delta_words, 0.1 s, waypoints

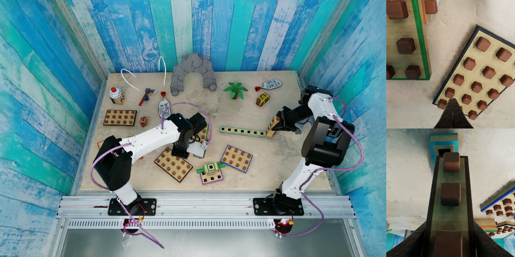R 346 838 483, -52 85 6, -15 -2 -99, 31. L -69 847 365, -7 100 7, -21 5 -98, 0. Camera 943, -2 87 49, 100 2 0

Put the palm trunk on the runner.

R right 4 down 1 away 7 tipaway 2 tipright 1 close 31 L right 0 tipaway 0
